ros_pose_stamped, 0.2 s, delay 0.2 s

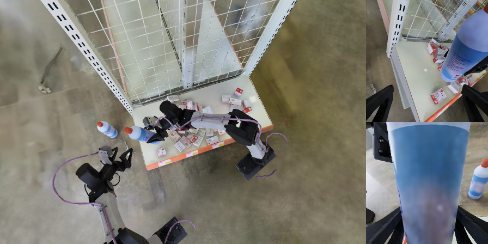R 415 78 181, 13 94 -31, 95 -21 -22, 58. L 424 204 193, 45 -80 -39, -65 -60 48, 89. Camera 145 73 1075, 23 -18 -95, -62 -79 0
right_pose: {position: {x: 0.4151, y: 0.0777, z: 0.1811}, orientation: {x: -0.669, y: -0.457, z: -0.395, w: 0.433}}
right_gripper: {position: 0.0581}
left_pose: {position: {x: 0.4244, y: 0.2042, z: 0.1931}, orientation: {x: 0.808, y: -0.213, z: 0.382, w: 0.396}}
left_gripper: {position: 0.0886}

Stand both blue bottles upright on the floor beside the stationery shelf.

right_pose: {position: {x: 0.4153, y: 0.0778, z: 0.1814}, orientation: {x: -0.669, y: -0.457, z: -0.395, w: 0.433}}
right_gripper: {position: 0.0176}
left_pose: {position: {x: 0.3897, y: 0.1726, z: 0.2427}, orientation: {x: 0.799, y: -0.235, z: 0.359, w: 0.421}}
left_gripper: {position: 0.0893}
